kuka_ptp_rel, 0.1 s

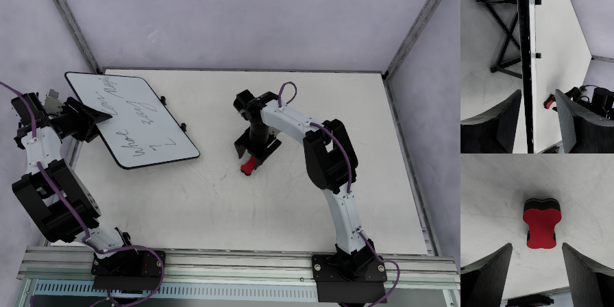R joints 35 130 105 -65 0 75, 330 -34 41, 0 0 -100, -64 -77 0, 61. L joints 35 89 65 -27 47 -30, 367 400 195, 77 -35 -53, 34 -49 80, 40. Camera -174 14 960, 50 2 -87, 2 -100 0

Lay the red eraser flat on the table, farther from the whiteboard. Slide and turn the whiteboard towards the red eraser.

R: PTP_REL {A1 -0.06, A2 0.17, A3 -0.32, A4 0.49, A5 0.00, A6 -0.06}
L: PTP_REL {A1 -0.44, A2 0.29, A3 -0.11, A4 0.59, A5 -0.46, A6 -0.48}
L: GRIP(33.0)
